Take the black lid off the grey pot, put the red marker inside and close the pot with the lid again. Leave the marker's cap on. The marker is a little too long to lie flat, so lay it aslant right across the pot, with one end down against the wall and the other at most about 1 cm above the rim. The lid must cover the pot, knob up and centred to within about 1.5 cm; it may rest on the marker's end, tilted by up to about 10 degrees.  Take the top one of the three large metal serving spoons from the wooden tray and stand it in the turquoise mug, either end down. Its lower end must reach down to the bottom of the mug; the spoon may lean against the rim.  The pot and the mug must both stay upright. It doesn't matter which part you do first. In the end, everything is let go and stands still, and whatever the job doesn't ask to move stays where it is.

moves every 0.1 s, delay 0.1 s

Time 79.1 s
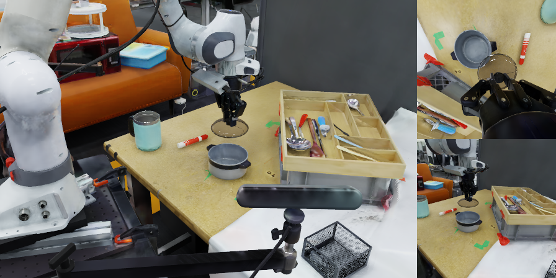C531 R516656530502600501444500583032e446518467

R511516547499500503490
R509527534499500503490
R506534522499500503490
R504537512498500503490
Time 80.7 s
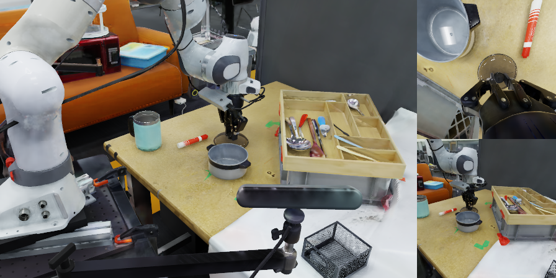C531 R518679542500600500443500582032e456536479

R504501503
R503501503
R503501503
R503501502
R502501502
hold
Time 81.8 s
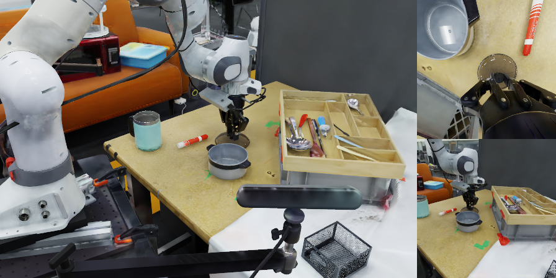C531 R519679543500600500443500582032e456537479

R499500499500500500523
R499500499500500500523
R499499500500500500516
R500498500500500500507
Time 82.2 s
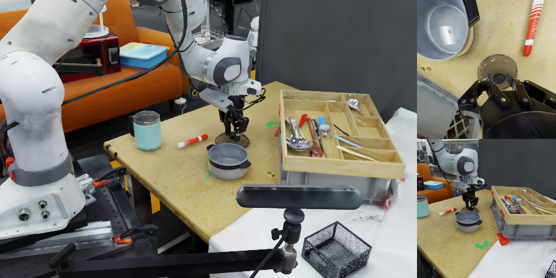C531 R519680543500600500443500582055e456537480

R500496500
R501484500
R500471500
R499466499
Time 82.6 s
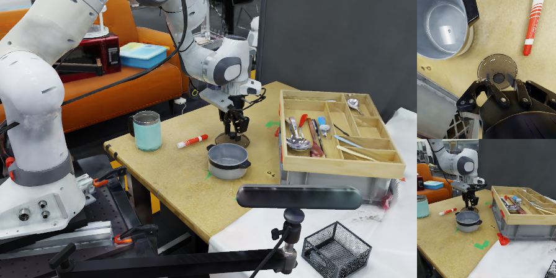C531 R520678543501600500443500582055e456536479

R497464497
R485471495498500503500
R475480494497500505500
R459490493496500507500
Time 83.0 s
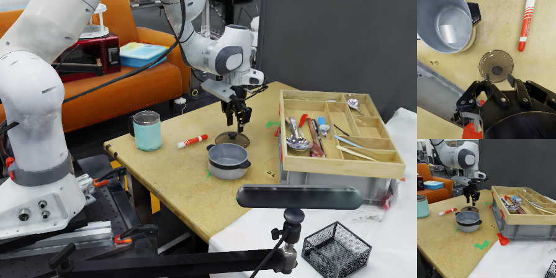C531 R520670544501600499443501582055e454533478

R447496493495501509500
R442499492495501510500
R440499492495501510500
R443497492495502510500
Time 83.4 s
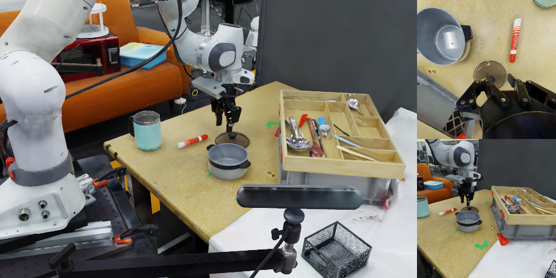C531 R508672544494600494443502582055e451531479

R448496492496502510500
R454494493496502509500
R466493493498502507500
R470492493499502506489
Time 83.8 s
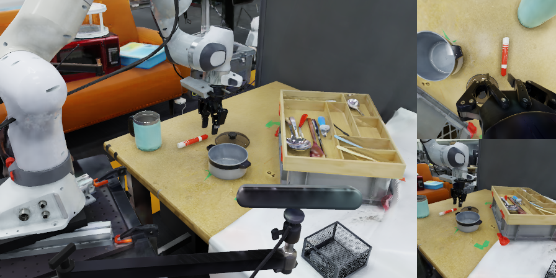C531 R497673544488599489443502582055e450530480

R472492493499502506489
R473492493499502506492
R474492494499501506500
R475492495499501505500
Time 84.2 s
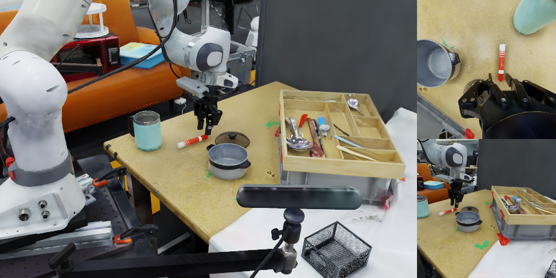C531 R493674543485598487443502582044e449530481

R476492495499501505500
R476492496499502505500
R476492496499502505500
R479492496500502504500
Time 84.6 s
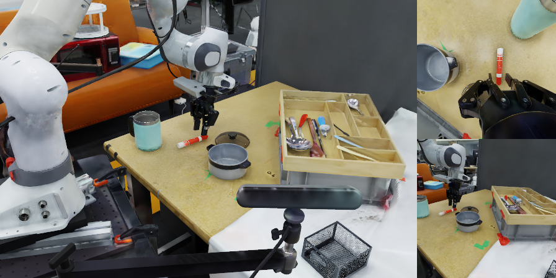C531 R490674543483598486443502582044e448530481

R482491495500502504500
R484491495501502504500
R486491495501502504500
R487491495501501503500
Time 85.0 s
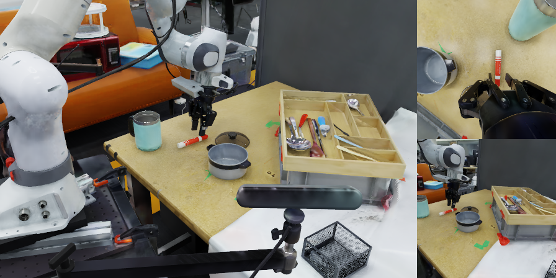C531 R488674543483597486444502582044e448529481

R487490495501501503500
R489491496
R492493496
R496496497
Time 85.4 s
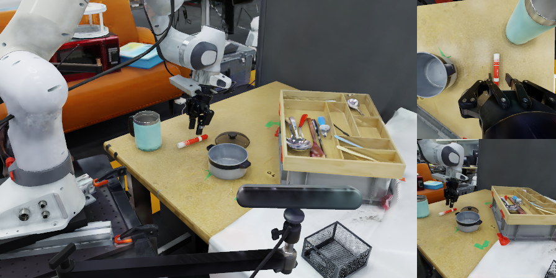C531 R485672542481597486445501583044e447528480

R499499498
R501501499
R502502501
R502502502
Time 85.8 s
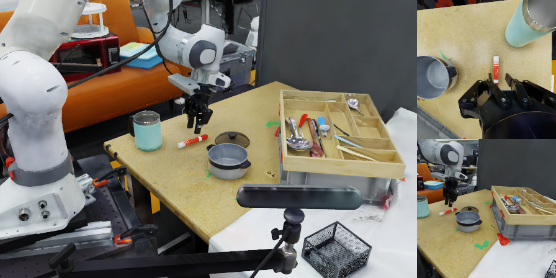C531 R485672541480597486445500583044e447527479

R501502502
R501502503
R501502502
R501502502
R502502502
R502502502
R501509502
R500516501
R500522501
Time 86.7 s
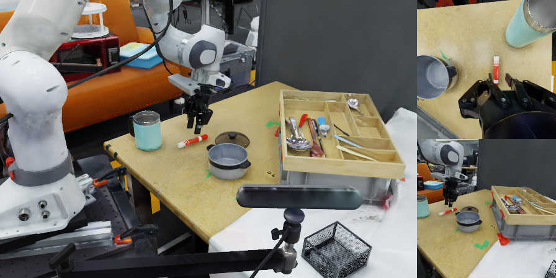C531 R484672541480597486444500583044e447527480

R501525502
R502527503
R503527504
R504519504
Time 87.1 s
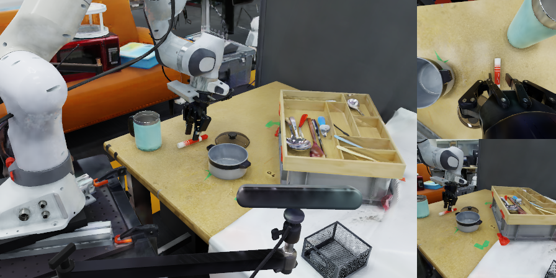C531 R483679540478597486444500583044e449530481

R505512505
R506506505
R507503505
R507503504
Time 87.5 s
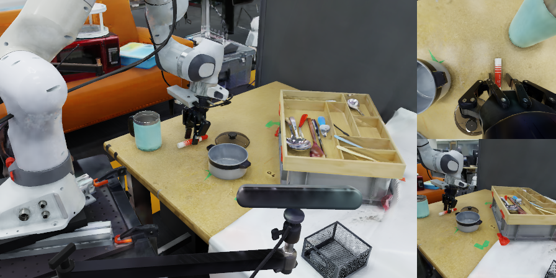C531 R482681540478597486445499583044e450532482

R506503504
R505503503500499498460
R504503501500499499460
R503503500499499499460
